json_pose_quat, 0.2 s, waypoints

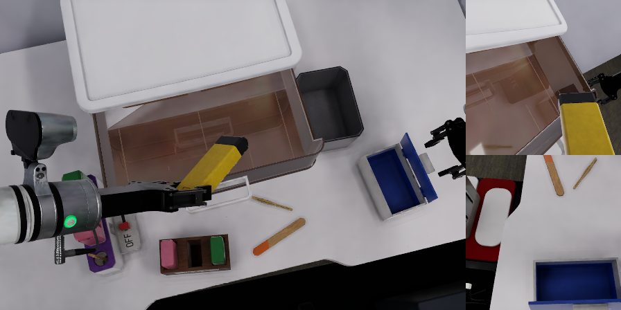R 312 -372 152, -4 32 -95, 99 13 0, 49. L 300 55 349, 8 -77 -63, -41 -60 68, 44. Camera 159 27 978, 27 -6 -96, -21 -98 0
{"right": {"position": [0.312, -0.372, 0.152], "rotation": [0.124, -0.652, -0.740, -0.109], "gripper": 0.049}, "left": {"position": [0.300, 0.055, 0.349], "rotation": [0.410, 0.887, -0.173, 0.125], "gripper": 0.044}}

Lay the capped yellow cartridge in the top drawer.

{"right": {"rotation": [0.124, -0.651, -0.741, -0.109], "gripper": 0.050}, "left": {"position": [0.339, 0.032, 0.337], "rotation": [0.351, 0.865, -0.299, 0.198], "gripper": 0.000}}
